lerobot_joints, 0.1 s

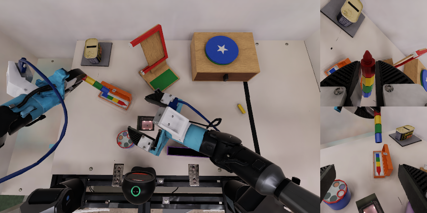R joints 39 80 -30 -47 -32 33, 241 34 160, 41 85 -34, 90 -43 0, 92. L joints 1 67 -41 -48 22 2, 353 228 179, 77 -26 -58, 29 -67 68, 20. Camera 142 -26 585, 28 1 -96, 0 -100 -1
{"right_j1.pos": 39.0, "right_j2.pos": 79.7, "right_j3.pos": -29.8, "right_j4.pos": -46.6, "right_j5.pos": -31.9, "right_j6.pos": 33.4, "right_grip.pos": 98, "left_j1.pos": 0.6, "left_j2.pos": 67.0, "left_j3.pos": -40.6, "left_j4.pos": -48.1, "left_j5.pos": 22.5, "left_j6.pos": 1.7, "left_grip.pos": 21}

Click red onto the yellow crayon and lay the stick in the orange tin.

{"right_j1.pos": 39.0, "right_j2.pos": 79.7, "right_j3.pos": -29.8, "right_j4.pos": -46.6, "right_j5.pos": -31.9, "right_j6.pos": 33.4, "right_grip.pos": 99, "left_j1.pos": 6.1, "left_j2.pos": 78.0, "left_j3.pos": -41.3, "left_j4.pos": -56.1, "left_j5.pos": 36.1, "left_j6.pos": 0.4, "left_grip.pos": 8}
